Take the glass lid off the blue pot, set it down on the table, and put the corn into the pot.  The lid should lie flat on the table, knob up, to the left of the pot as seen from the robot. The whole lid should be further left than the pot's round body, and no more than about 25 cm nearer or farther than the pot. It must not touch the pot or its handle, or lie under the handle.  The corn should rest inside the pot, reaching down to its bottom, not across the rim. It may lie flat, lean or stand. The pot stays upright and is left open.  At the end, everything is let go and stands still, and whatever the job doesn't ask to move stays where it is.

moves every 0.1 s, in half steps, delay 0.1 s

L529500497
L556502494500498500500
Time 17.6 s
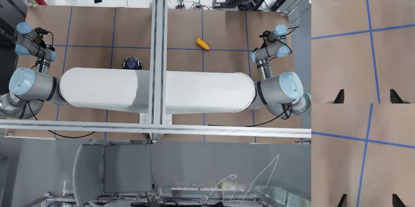C578 R705866428507599491599494513087 L294859424496600497599504487087

L604502488
L643502484501496498500
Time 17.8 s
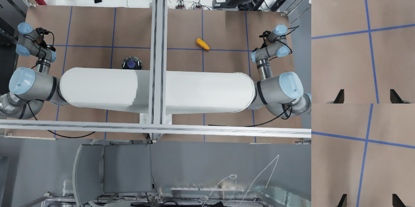C578 R705866428507599491599494513087 L296859424496600497599504487087

L677502479
L700502478501496498500
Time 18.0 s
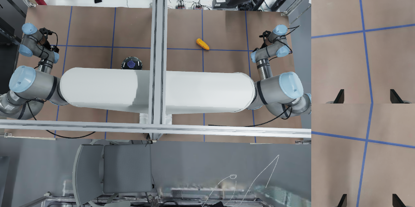C578 R705866428507599491599494513087 L304859423496600497599504488087

L714504474501496498500
L723504475501496498500
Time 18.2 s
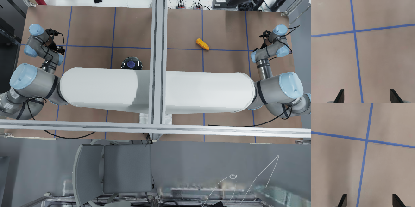C578 R705866428507599491599494513087 L315859422496600497599503488087

L726504472501494498500
L729504471502494496500
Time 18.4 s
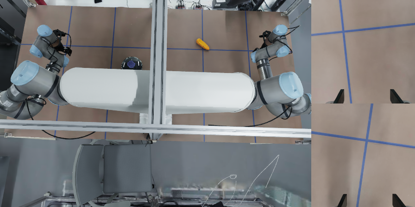C578 R705866428507599491599494513087 L329860421497600497599503489087

L731502472504496497500
L731502472504496497500
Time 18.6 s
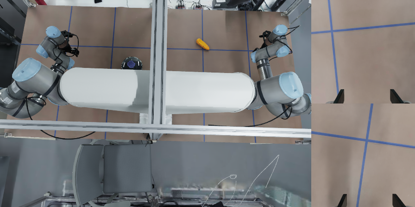C578 R705866428507599491599494513087 L342860419497600498600503491087

L731502472
L731502472501496498500
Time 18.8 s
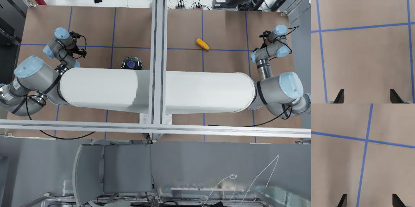C578 R705866428507599491599494513087 L356860418498600498600502491087

L731502472
L731504472501494498500
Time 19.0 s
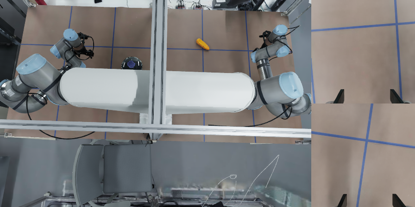C578 R705866428507599491599494513087 L370861416498600499600502492087

L731502472
L731502472501494498500
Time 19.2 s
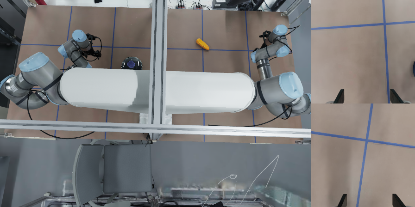C578 R705866428507599491599494513087 L383861415498600499600502493087

L729502471
L729502471501496498500
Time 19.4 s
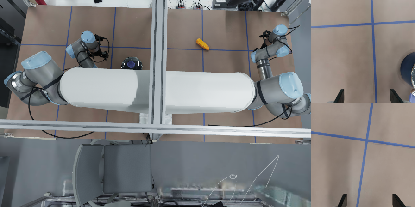C578 R705866428507599491599494513087 L397861413498600499600502494087

L729502471502496496500
L732502470
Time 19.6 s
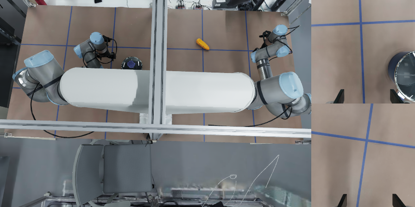C578 R705866428507599491599494513087 L411861412499600499600501495087

L722502472501496498500
L712504473
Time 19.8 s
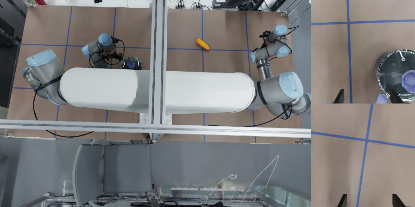C578 R705866428507599491599494513087 L425861410499600499600500496087

L685504477
L661502480
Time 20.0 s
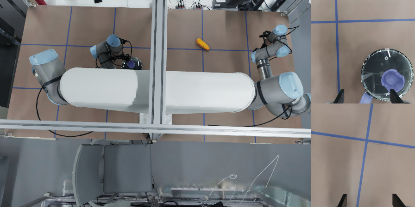C578 R705866428507599491599494513087 L437862409500600499600500497087

L613502484
L574502490
